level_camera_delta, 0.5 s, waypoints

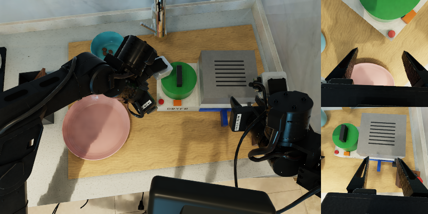R 191 492 166, -5 66 75, 100 1 5, 49. L -44 586 214, 26 94 21, 58 2 -81, 81. Camera 702, 0 95 30, 100 0 0

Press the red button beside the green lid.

R517496490502498499501 L529506499501495497501
